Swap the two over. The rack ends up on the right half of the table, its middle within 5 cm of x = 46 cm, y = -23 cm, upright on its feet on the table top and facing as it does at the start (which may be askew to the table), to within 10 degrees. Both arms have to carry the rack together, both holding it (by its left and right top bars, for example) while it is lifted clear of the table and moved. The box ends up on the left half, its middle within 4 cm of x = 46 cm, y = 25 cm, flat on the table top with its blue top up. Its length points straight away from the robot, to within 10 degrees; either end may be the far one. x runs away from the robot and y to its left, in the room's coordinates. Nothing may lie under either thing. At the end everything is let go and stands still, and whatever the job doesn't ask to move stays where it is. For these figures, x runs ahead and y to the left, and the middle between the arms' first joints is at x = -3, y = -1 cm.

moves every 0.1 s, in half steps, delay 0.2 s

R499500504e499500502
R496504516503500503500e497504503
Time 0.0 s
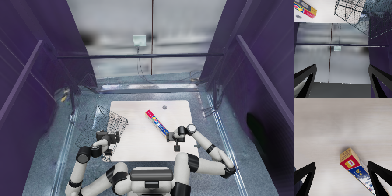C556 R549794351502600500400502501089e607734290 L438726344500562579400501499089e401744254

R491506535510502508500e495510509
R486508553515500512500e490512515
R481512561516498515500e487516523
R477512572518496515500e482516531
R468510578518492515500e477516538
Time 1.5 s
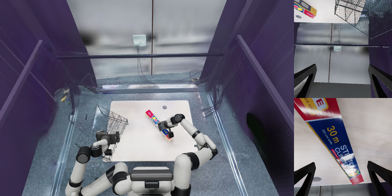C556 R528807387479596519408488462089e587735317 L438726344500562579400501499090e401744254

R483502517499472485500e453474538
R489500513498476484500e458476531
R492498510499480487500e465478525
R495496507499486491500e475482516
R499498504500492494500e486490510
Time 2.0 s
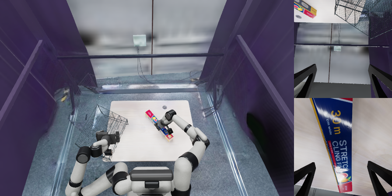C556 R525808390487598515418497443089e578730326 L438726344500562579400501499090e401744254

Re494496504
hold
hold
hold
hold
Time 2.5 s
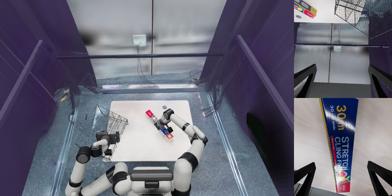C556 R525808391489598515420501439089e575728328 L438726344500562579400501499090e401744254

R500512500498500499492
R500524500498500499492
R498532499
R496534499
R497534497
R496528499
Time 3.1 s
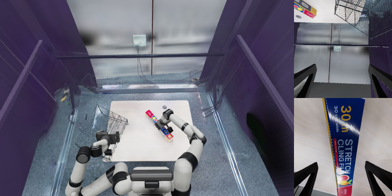C556 R525811392491599514421502439081e573729328 L438726344500562579400501499090e401744254

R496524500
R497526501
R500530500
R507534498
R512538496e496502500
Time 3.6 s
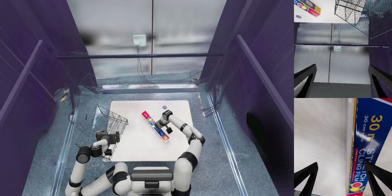C556 R523814392489598513421499438081e571730329 L438726344500562579400501499090e401744254

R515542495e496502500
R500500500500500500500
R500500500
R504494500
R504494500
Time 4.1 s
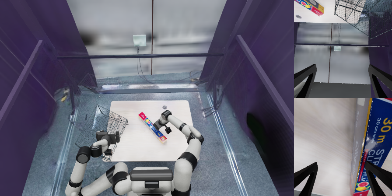C556 R521814392487598513422498437082e570729330 L438726344500562579400501499090e401744254

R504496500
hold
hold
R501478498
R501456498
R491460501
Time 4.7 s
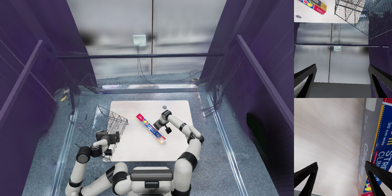C556 R522814392488598513422498437082e570729330 L438726344500562579400501499090e401744254

R480476503503498499500
R470494495
R462496494499496502500
R460496493
R471496493500496500500
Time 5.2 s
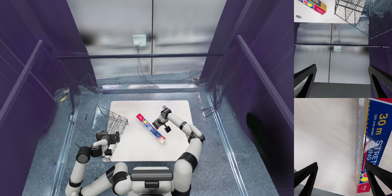C556 R519808392488598513422499437082e570726330 L438726344500562579400501499090e401744254

R472500494
R474504494
R470504495499498502500
R474504494e483494506
R481504495500498500500e485492507
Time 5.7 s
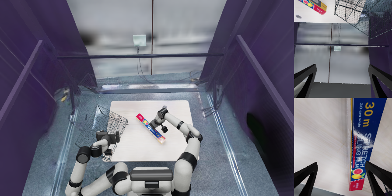C556 R512807391488598514424500435082e568727331 L438726344500562579400501499089e401744254

R481502499
R477498504
R478498502502498501500
R482500502
R484500502
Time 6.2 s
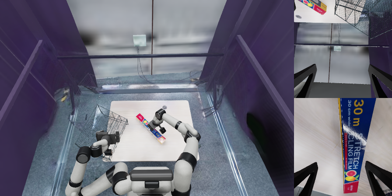C556 R508808389489599512425499434082e565727332 L438726344500562579400501499089e401744254

R488500504
R490500503
R489502500
R485502499
R484502498
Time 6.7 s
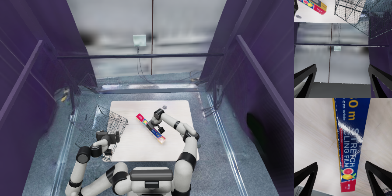C556 R506808389489599513426500433082e563727333 L438726344500562579400501499089e401744254

R484502498499498502500
R485502499
R485502499
R487504499
R489504500
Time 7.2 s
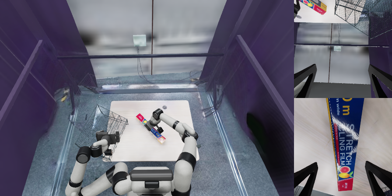C556 R503808389488599512426500433082e562727333 L438726344500562579400501499089e401744254

R493502502e492492503
R496502500e495492502
R496500500
R490496503
R490496503
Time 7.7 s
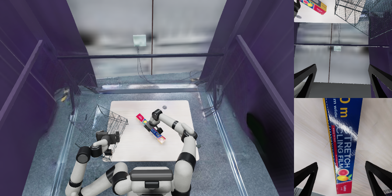C556 R503810388490599512426500432082e561727334 L438726344500562579400501499089e401744254

R493498502
hold
hold
hold
R499512502
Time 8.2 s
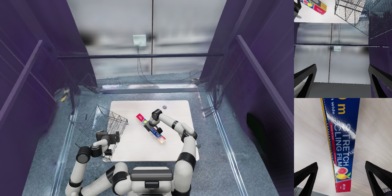C556 R502809388488599512426500432082e560727334 L438726344500562579400501499089e401744254

R499524502501498498500
R500532500
R499534497
R502534494
R502530494
R500528496
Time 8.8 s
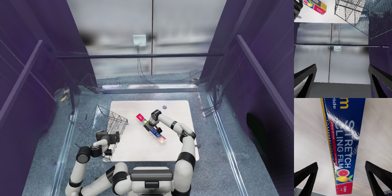C556 R501813390488598513426501432082e558729334 L438726344500562579400501499089e401744254

R501524496
R502524494
R502522494
R502522494
R502522494
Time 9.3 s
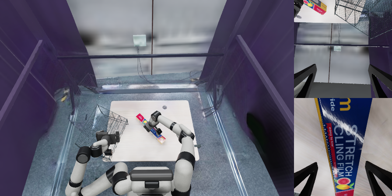C556 R501817390488598513426501432082e557731334 L438726344500562579400501499089e401744254

R501520496
R502518494
R500518494
R502518494
R502518494
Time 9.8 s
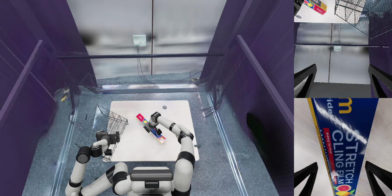C556 R501820390488598513426500432082e556733334 L438726344500562579400501499089e401744254

R502518494
R501518496
R502518494
R502520494
R502520494
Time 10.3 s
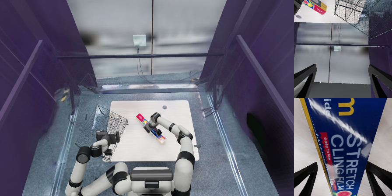C556 R501822390488598513426500432082e555734334 L438726344500562579400501499089e401744254

R502514494e493494502
R500510494e495492502
R501504496
R497496503
hold
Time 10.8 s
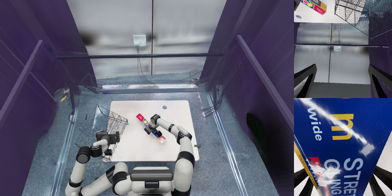C556 R502826388489599512427501432082e554734334 L438726344500562579400501499089e401744254

hold
hold
R500500500500498500460
R500500500500498500460
R502500501501500498460
R502500501501500498460
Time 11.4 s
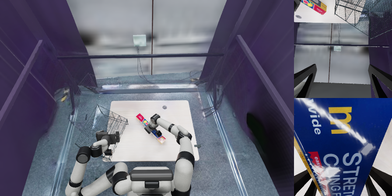C556 R501826388489599512427500432059e554734334 L438726344500562579400501499089e401744254

R502500501500500500460
R502500501500500500460
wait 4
R499478497
R497456497
R486456491500504500490
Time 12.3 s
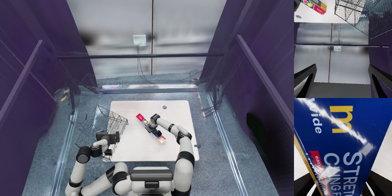C556 R501825388489599512427500432050e554733334 L438726344500562579400501499089e401744254

R482472491502510501490
R477488481500510500490
R479492477497510501490
R476492478497510501490
R476490478499510502490
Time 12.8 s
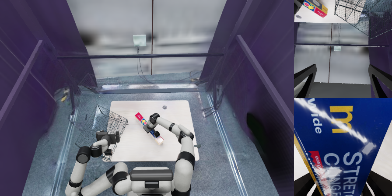C556 R497820385490599514423501437050e557732334 L438726344500562579400501499089e401744254

R482492487
R482496487499506502490
R481500482499508502490
R473500475499508502490
R473498477499508502490
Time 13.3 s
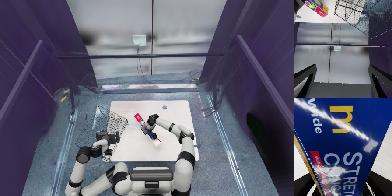C556 R494818382492599514419502441050e557732334 L438726344500562579400501499089e401744254

R479498481499508502490
R479498483499508504490
R479500481499506502490
R484500485499506502490
R486498486
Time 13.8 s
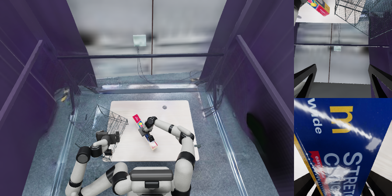C556 R489818378492599515415501447050e558733333 L438726344500562579400501499089e401744254

R485498488499504502490
R487500489
R486500486497504501490
R485498488
R483496487499504504490
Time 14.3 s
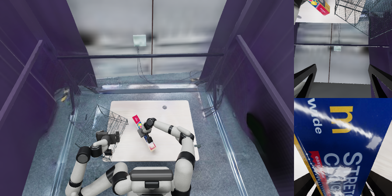C556 R487819376493599515413502450050e558734333 L438726344500562579400501499089e401744254

R482496487
R482498485499502502490
R487500489497504501490
R485498488
R481496488499502504490
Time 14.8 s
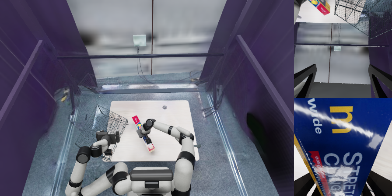C556 R485819374494599516412502453050e558734333 L438726344500562579400501499089e401744254

R481496488499504502490
R480498486
R480498486
R482496487499502504490
R485496490
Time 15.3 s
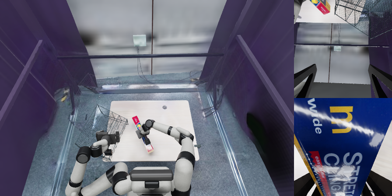C556 R484819373495599515410502456050e557735333 L438726344500562579400501499089e401744254

R488496491
R494498493
R494498493
R493498495
R497498497
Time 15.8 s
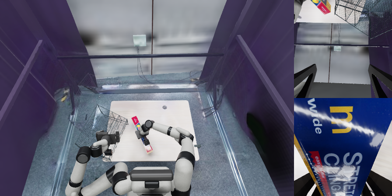C556 R482819372494599515410501456050e557735333 L438726344500562579400501499089e401744254

hold
hold
hold
R500504500
R500508500
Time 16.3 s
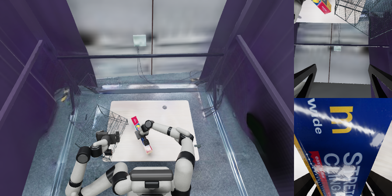C556 R482819371493599515410500456050e557735333 L438726344500562579400501499089e401744254

R499510502
R501512503
R499512504
R497512501
R497512501
R497512501
R497512503
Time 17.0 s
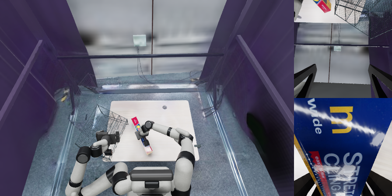C556 R482821371493599514410500457050e557737332 L438726344500562579400501499089e401744254

R497512501
R496512500
R497512501
R497512501
R497510501
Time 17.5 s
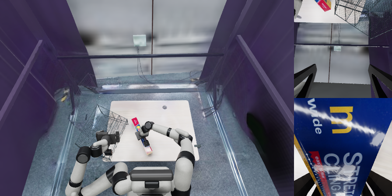C556 R482824371493599514410500457050e556738332 L438726344500562579400501499089e401744254

R497510501
R497506501
R497504501
R497502503
R497502503
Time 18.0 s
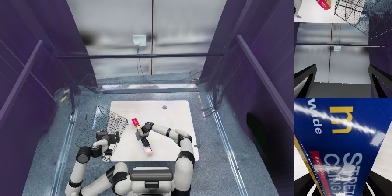C556 R482825371493599514410500457050e556739332 L438726344500562579400501499089e401744254

R497502501
hold
hold
R497500501502498501523
R497500501500498500523
R500500500501500498521
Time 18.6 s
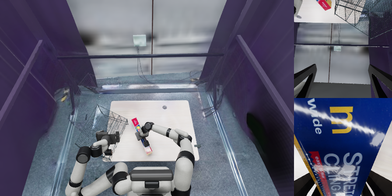C556 R482826371493599515410500456050e555739332 L438726344500562579400501499089e401744254

hold
R506500500
R506500502
hold
R503468499
R501438498
R495404507502504501500
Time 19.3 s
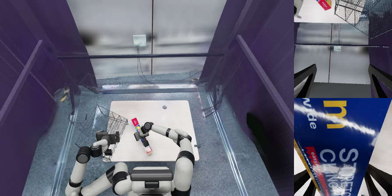C556 R481825371493599515410500456071e555738332 L438726344500562579400501499089e401744254

R494388515502508501500
R480384524504518501500
R467390530504524500500
R467434524504520501500
R466468517504514501500
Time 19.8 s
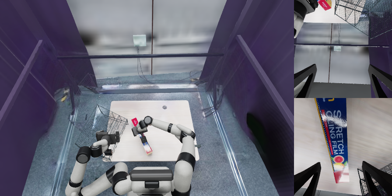C556 R478799375495598517406501467071e557727334 L438726344500562579400501499089e401744254

R474492512502514501500
R474496512500516500500
R474494512499516502500
R478496507499510502500
R478498507499512502500
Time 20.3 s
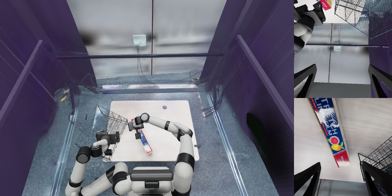C556 R472793379497598521402502478071e553724336 L438726344500562579400501499089e401744254

R477502510500516500500
R470502512499516502500
R468502511499514502500
R470502512502516501500
R480504507502510501500
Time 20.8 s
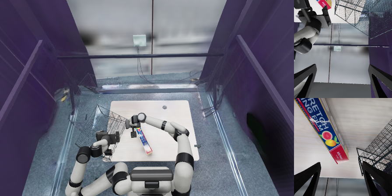C556 R466792382499597523401501490071e548725337 L438726344500562579400501499089e401744254

R480502507502510501500
R482504514502514501500e471492502
R474502518502516501500e463488501
R471500515502514501500
R466494511502514501500
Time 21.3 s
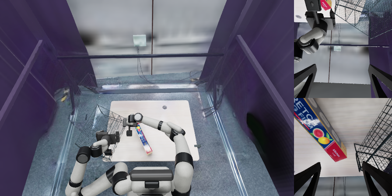C556 R461792386502597524400501503071e542726337 L438726344500562579400501499089e401744254

R476498506500508500500
R482498508500508500500
R484498513502510501500
R482496513503512499500e471486497
R480498507503510499500e471484497
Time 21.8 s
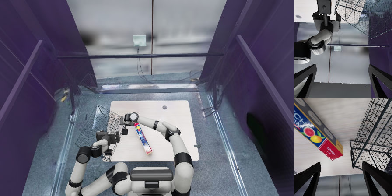C556 R456791388504597524401501512071e535725337 L438726344500562579400501499089e401744254

R483496506502508501500
R481494506501506503500
R485498507500508500500
R486500508500508500500
R485496505502506501500
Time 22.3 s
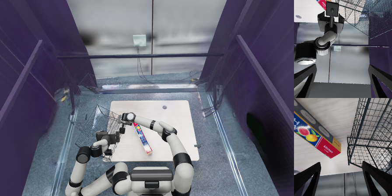C556 R453791390506597525402501520071e529723337 L438726344500562579400501499089e401744254

R490498505e484486496
R493498506502504501500e484484496
R493496506502506501500
R488494504
R487496501500504500500
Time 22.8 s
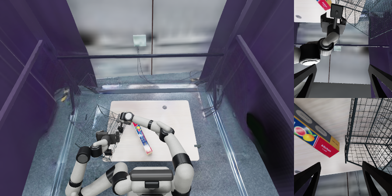C556 R451790392508596526403501525071e525721336 L438726344500562579400501499089e401744254

R490496505
R490494505500504500500
R492494505500506500500
R492496505
R491496507503504499500e481486495
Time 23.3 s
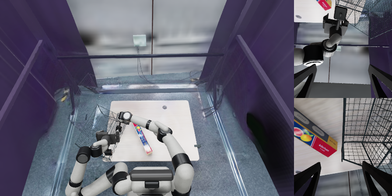C556 R448789393508596525404501529071e521720335 L438726344500562579400501499089e401744254

R496498505e485488494
R496496500
R494500498
R496502499
R496502499
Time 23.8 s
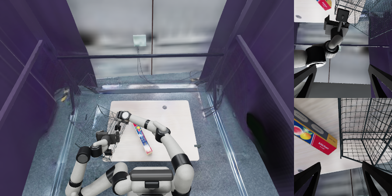C556 R448788394510596526405501531071e519719335 L438726344500562579400501499089e401744254

R494500498
R496500499
R496500499
hold
hold
hold
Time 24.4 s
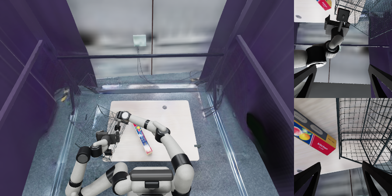C556 R447788394509596526405501531071e519719334 L438726344500562579400501499089e401743254

Le500500500
L499498504499500497500e499500504
L497496507500500496500e497498507
L498492510500502494500e496498511
L496482516501502492500e494496517
L495480519501502487500e491496522
L493478523501502487500e491494524
L491476524499502485500e490492526
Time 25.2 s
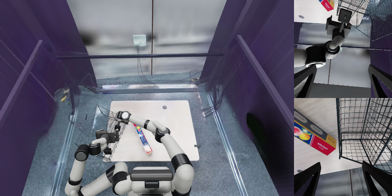C556 R447788394509596526405501531071e519719334 L437726346504564577400507500089e400743256

L491474529500502483500e489490530
L490474532498502482500e490490532
L490474537498502482500e488486536
L488472538496502481500e488484538
L489472541496502481500e489482539
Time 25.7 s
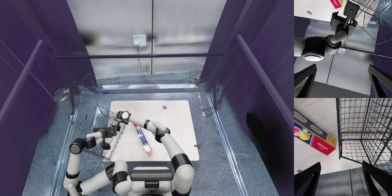C556 R447788394509596526405501531071e519719334 L435723352516565574402521502089e398742262

L488472543494500481500e489480539
L489476545494500483500e489476539
L488478547492500482500e491474540
L488478547490500481500e491472540
L488480547490500481500e491470540
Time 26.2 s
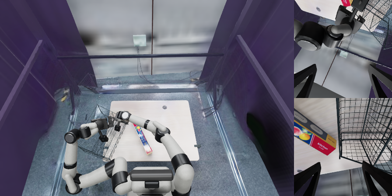C556 R447788394509596526405501531071e519719334 L432720362528567568408538501089e395738271

L488482547489498483500e494466538
L488488549487496484500e495464536
L488490547484496485500e495460536
L487494546484496485500e496458533
L485496544483494487500e497456529
